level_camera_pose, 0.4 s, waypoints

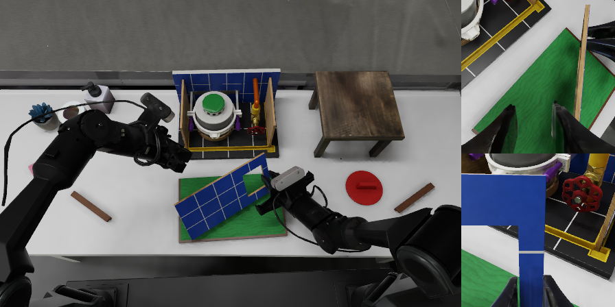R 94 761 283, -50 46 73, 84 5 54, 15. L -103 626 292, 56 80 21, 67 -28 -69, 25. Camera 849, 0 91 42, 100 0 0
R523690321450546573584505554015 L474657323556580521567472431025

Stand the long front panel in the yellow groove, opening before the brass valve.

R522683325448534578584506553000 L484655320563577513557466425026
